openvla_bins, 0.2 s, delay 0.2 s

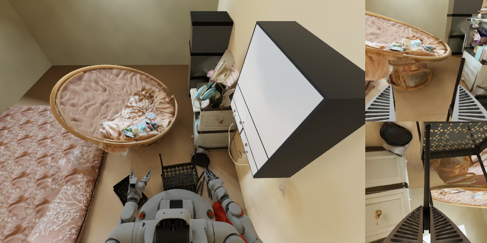R 179 361 1166, -32 -47 82, -94 9 -32, 11. L -296 358 1137, -2 -45 89, 100 -1 1, 119. Camera 1652, 1 -65 -76

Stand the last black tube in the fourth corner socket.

118 132 128 130 136 121 0 128 128 128 128 128 128 253
